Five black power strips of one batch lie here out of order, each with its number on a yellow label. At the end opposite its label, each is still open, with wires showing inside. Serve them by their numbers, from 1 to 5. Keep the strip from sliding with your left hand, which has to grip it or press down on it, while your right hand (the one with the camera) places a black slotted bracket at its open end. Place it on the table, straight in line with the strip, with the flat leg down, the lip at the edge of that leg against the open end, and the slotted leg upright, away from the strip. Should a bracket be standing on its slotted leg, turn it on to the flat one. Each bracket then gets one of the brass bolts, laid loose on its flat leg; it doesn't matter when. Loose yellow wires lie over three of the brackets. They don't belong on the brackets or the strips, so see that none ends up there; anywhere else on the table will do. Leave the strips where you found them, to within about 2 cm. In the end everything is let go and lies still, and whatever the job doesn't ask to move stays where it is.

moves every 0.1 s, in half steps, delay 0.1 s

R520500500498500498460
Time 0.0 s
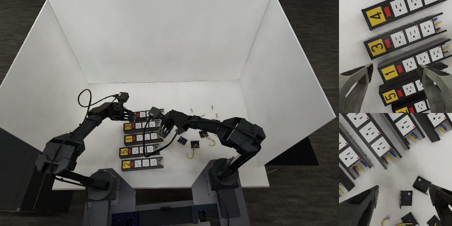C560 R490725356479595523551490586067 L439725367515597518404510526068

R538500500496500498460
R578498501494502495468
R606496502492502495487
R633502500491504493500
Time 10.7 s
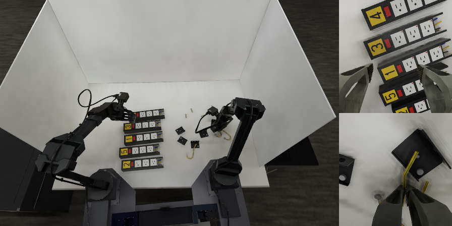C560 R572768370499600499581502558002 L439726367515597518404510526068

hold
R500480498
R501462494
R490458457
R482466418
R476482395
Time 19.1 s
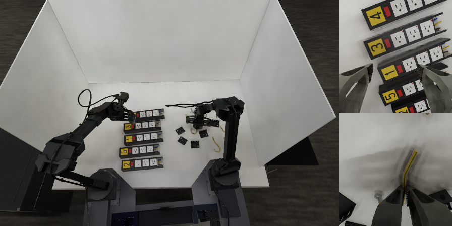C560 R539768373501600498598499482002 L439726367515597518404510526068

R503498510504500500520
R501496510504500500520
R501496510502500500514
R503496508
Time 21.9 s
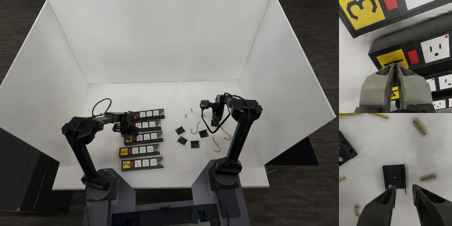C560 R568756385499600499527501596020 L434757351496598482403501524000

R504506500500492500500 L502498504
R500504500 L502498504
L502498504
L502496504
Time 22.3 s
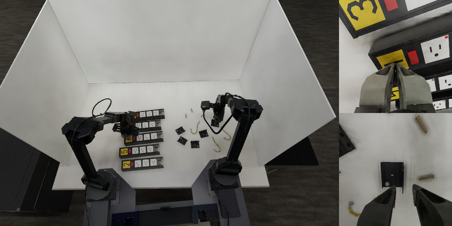C560 R569756386499600499521501598020 L434757351496598482403501524000

hold
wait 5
R504518498 L500502500
R508534501 L500506500
R506544501 L500508500
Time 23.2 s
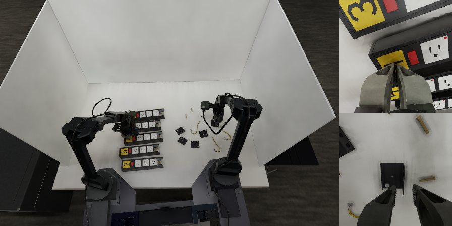C560 R569758385499600499521501598020 L434757351496598482403501524000

R504546500 L500510500
R502534502 L500508498
R502522502 L500508498
R502512502 L498506498
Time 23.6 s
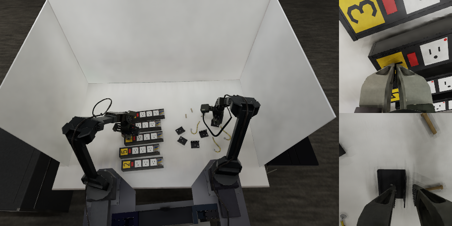C560 R569765385499600499522501598020 L434757352496598483403501524000

R502506498 L498506498
L498506498
L498506498
L498506498
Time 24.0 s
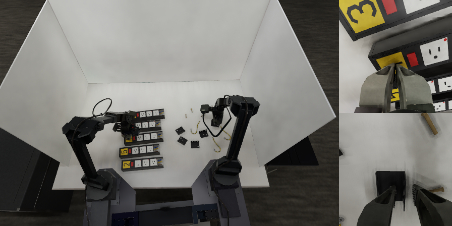C560 R569767386499600499522501598020 L434757352496598483403501524000

L498506498
R500500498498498500479 L498506498
R500500498498498500479 L498506496
R500498500500500502492 L498504498
L498504498
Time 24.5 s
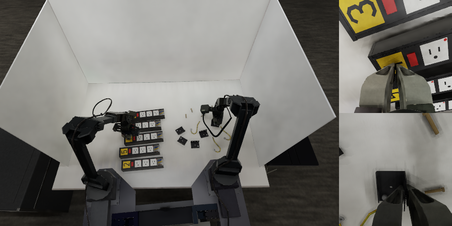C560 R569767385499600499521502598001 L434757352496598483403501524000

L498506498
L498506498
R498480500500504500500 L498504498
R496460500500508500500 L498504498
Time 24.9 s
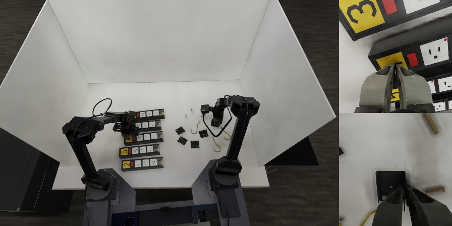C560 R569767385498600498521502598001 L434757352496598483403501524000

R467434491500526500500 L498506498
R439420482502540498500 L500506498
R395436462502546500500 L498506498
R370456450500548500500 L498506498
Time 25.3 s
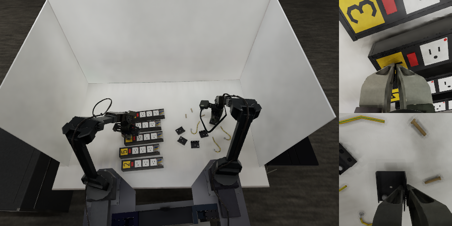C560 R564757384499600498541502591001 L434757352496598483403501524000

R361478441500550500500 L500506498
R363488441500552500500 L498506498
R363494441500552500500 L498504498
R365494443502552500500 L498504498
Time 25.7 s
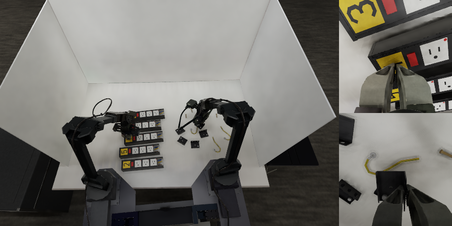C560 R541753375499600498570502571001 L434757352496598483403501524000

R371498444500548500500 L498506498
R374498446502546500500 L498506498
R388506451500542500500 L500506498
R395514460500540500500 L498506498
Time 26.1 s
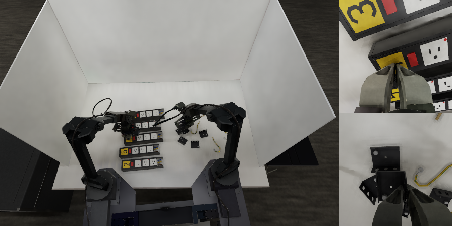C560 R519753366500600499590501544001 L434757352496598483403501524000

R409526467500534500500 L498506498
R418532474500532500500 L498506498
R433536484502526500500 L498504498
R445538487502522500500 L498504498
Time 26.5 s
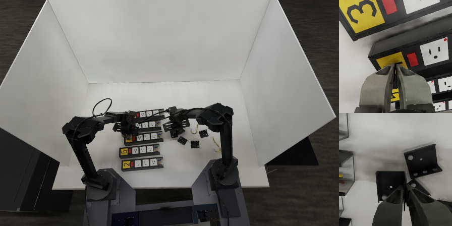C560 R506757361500600499597500524001 L434757352496598483403501524000

R456536494502514500500 L498506498
R464532495502508500500 L498506498
R474522498 L498506498
R480516498 L498504498
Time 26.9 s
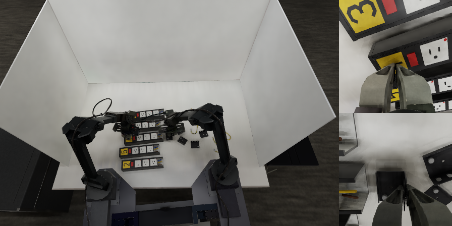C560 R498763360501600499599499512001 L434757352496598483403501524000

R484506499 L500506498
R490502499 L498506498
R492500499 L498504498
R492500499 L498506498
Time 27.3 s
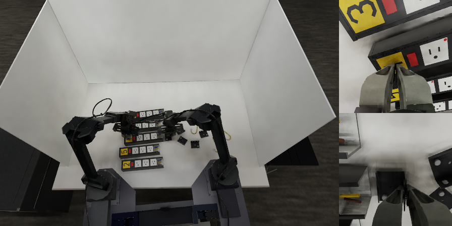C560 R497765360501600499599499512001 L434757352496598483403501524000

R494502497 L498504498
R492500499 L498504498
R494500499 L498506498
R496498500 L498506498
L498504498
L498506498
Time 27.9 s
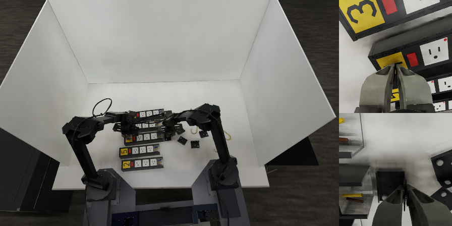C560 R496765360501600500599499512001 L434757352496598483403501524000

L498504498
R493502507 L498506498
R489504513500502500499 L498508498
R491502511 L498510498
R498502504 L498508498
L498508498
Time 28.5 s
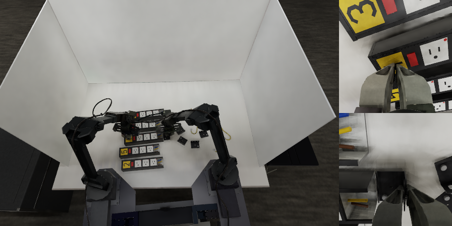C560 R495765361500600500599500512001 L434757352496598483403501524000

L500508498
L498508498
L498508498
R500504502 L498508498
R498510502 L498508498
R500508500 L498508498
R500504500 L498508498
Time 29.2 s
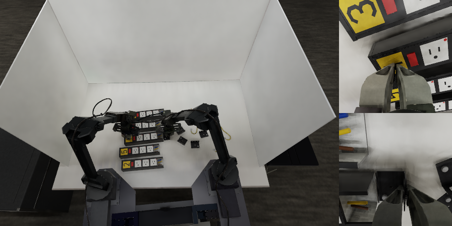C560 R495766361501600500599499512001 L434757352496598483403501524000

R494500499500500500514 L498508498
R490502499500500500507 L498508498
R486502497 L498510496
R486502495 L498508498
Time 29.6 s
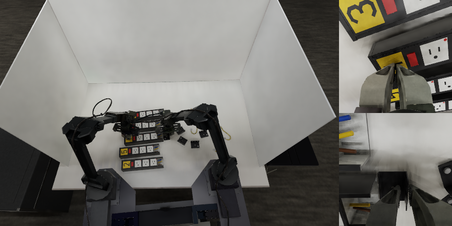C560 R494766362501600500599499511008 L434757352496598483403501524000

R490500495 L498508498
R490500495 L498508498
R490500495500498502515 L498508498
R490498495500498502515 L498508498
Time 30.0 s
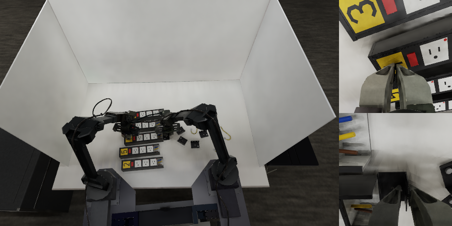C560 R493766362501600500599499511009 L434757352496598483403501524000

R494478497500498500509 L498508498
R500458502 L500508500
R532432525 L498508498
R560414548502502504500 L498508498
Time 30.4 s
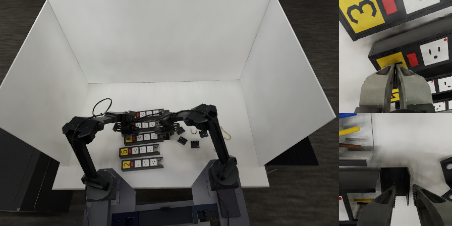C560 R493763361502600498599498512021 L434757352496598483403501524000

R600428574502506502500 L498510496
R631454582500510500500 L498508498
R641478585500508500500 L498508498
R643490584500506500500 L498510498
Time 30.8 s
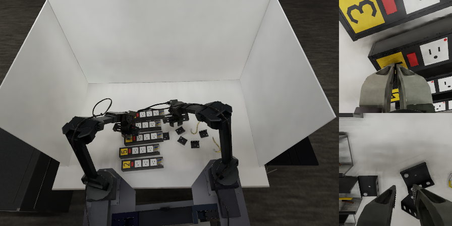C560 R508753373500600499599500511021 L434757352496598483403501524000

R639492583 L498508498
R637492587500506500500 L498508498
R634494591500508500500 L498508498
R637500587500506500500 L498508498
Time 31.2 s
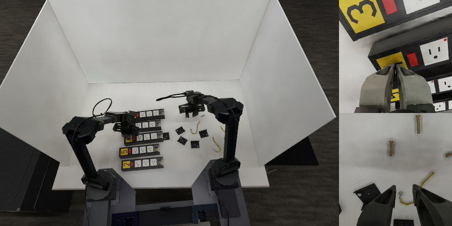C560 R531752388500600499600500509021 L434757352496598483403501524000

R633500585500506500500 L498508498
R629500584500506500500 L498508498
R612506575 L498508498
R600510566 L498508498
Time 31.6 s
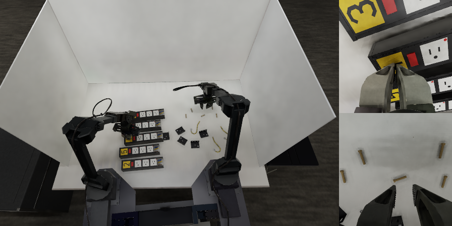C560 R554753403500600499600500506021 L434757352496598483403501524000

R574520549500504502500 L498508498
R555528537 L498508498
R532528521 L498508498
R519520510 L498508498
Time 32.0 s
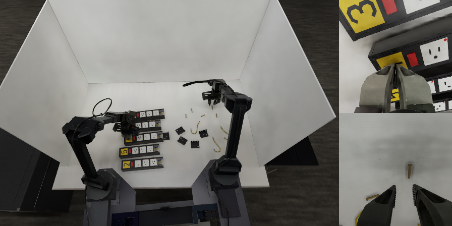C560 R566757411499600498600501504021 L434757352496598483403501524000

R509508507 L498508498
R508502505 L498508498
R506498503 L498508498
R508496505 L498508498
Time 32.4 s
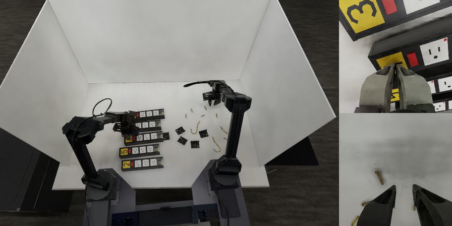C560 R566760412499600498600501504021 L434757352496598483403501524000

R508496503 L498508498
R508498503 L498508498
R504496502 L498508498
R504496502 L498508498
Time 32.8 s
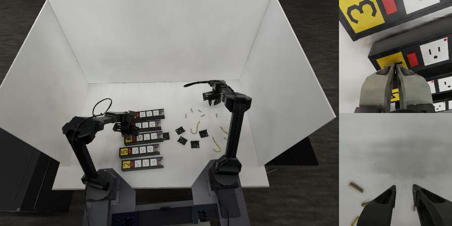C560 R566760412499600498600501504021 L434757352496598483403501524000

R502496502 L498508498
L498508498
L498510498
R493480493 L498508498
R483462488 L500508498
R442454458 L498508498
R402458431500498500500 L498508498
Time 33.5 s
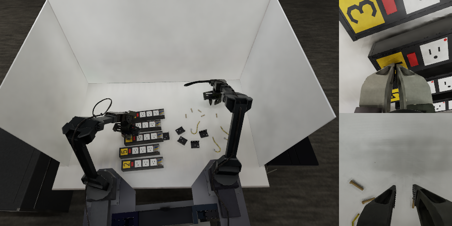C560 R566757411499600499600501503021 L434757352496598483403501524000

R366474409500492500500 L500508498
R353488400500490500500 L498508498
R357494394500492498500 L498508498
R361496395500494498500 L498508498
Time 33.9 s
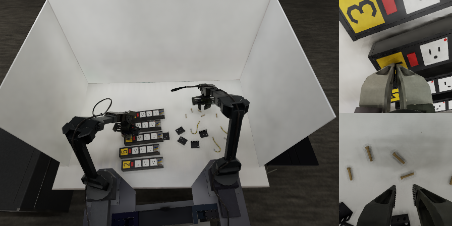C560 R545752398499600499600501505021 L434757352496598483403501524000

R363500393498494500500 L498508498
R364500391498492500500 L498508498
R367502393498494498500 L498510496
R371500394500494498500 L498508498
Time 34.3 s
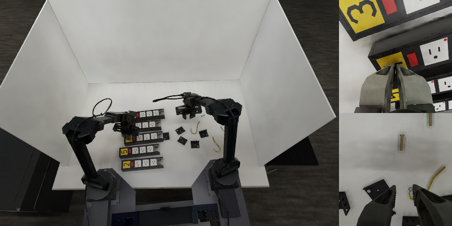C560 R521752381499600500600501507021 L434757352496598483403501524000

R386502403500494500500 L498508498
R400504412500494500500 L498508498
R426516431 L498508498
R445526443498496498500 L498508498
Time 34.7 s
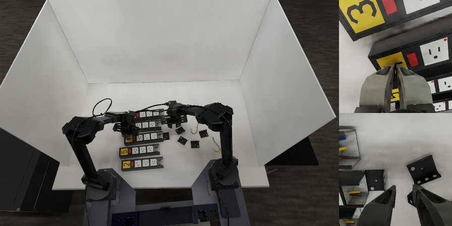C560 R500752367499600501600501509021 L434757352496598483403501524000

R471534461 L498508498
R486534477 L498508498
R499526486 L498510496
R503518488 L500508498
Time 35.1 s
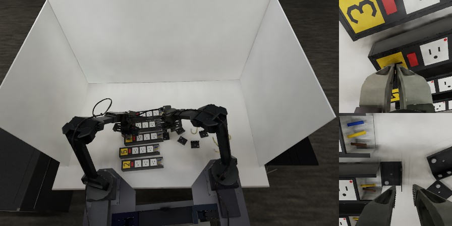C560 R494755362499600501599501510021 L434757352496598483403501524000

R503512490 L498508498
R505512488 L498508498
R503512488 L498508498
R503510490 L498508498
R503508490 L498510496
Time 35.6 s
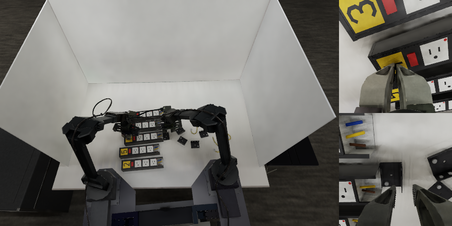C560 R494756362499600501600501510021 L434757352496598483403501524000

R503506492 L498508498
R503504492 L498508498
R505504494 L498508498
R504502496 L498508498
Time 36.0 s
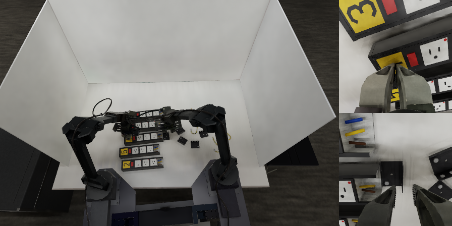C560 R494756362499600500599500510021 L434757352496598483403501524000

R502502498 L498508498
L498508498
L498508498
R498518500498498498500 L498508498
R498534500498496498500 L498508498
R494542501 L498508498
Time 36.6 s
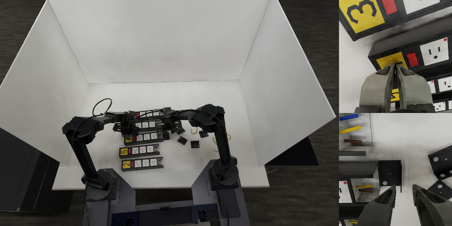C560 R495759361501600499599499511021 L434757352496598483403501524000

R491540507 L498508498
R491530507 L498508498
R491518511 L498510498
R491506511 L498508498
